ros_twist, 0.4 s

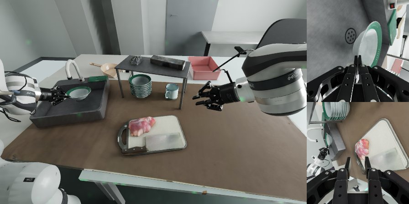R 402 -129 239, 34 72 -60, -27 -54 -80, 30. L 533 654 102, 70 -32 -64, 58 -27 77, 4. Camera -73 3 623, 75 11 -65, 12 -99 -2

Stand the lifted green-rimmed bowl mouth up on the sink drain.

right_twist: {linear: {x: 0.000, y: 0.000, z: 0.000}, angular: {x: 0.00, y: 0.00, z: 0.00}}
right_gripper: {position: 0.030}
left_twist: {linear: {x: 0.011, y: 0.018, z: -0.066}, angular: {x: 0.03, y: 0.06, z: 0.00}}
left_gripper: {position: 0.000}
